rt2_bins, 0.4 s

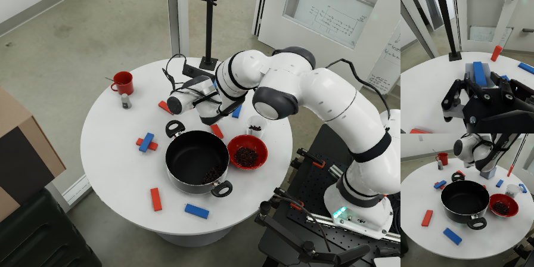R 676 -233 99, 5 -85 -52, -100 -6 0, 64. Camera 170 679 1243, 30 -48 -82, -85 -53 1

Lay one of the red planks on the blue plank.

0 122 118 164 138 123 123 1
